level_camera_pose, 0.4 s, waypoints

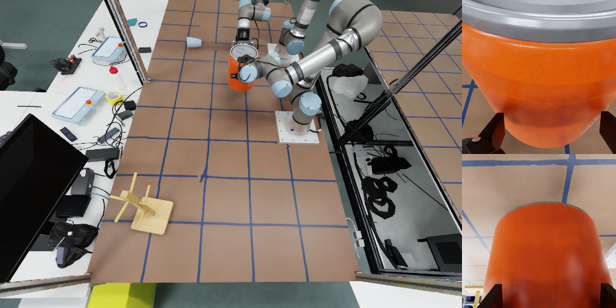R 112 807 1127, -1 67 -74, 100 0 -1, 89. L 111 807 969, 0 67 74, 100 0 0, 89. Camera 1010, 4 88 48, 100 -5 0
R528702532499567426600500499089 L528702492500567574600500500089

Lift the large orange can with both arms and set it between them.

R528711531500567426600500499088 L528711492500567574600500500089
